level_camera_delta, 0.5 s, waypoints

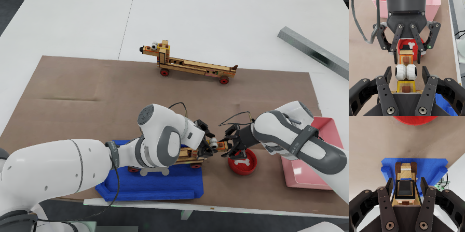R 214 842 347, -58 81 -5, 6 -1 -100, 58. L 166 787 345, 70 72 5, 6 1 -100, 62. Camera 975, 2 86 51, 100 -2 0

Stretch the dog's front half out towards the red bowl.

R493421503501500497530 L441446497499500509501
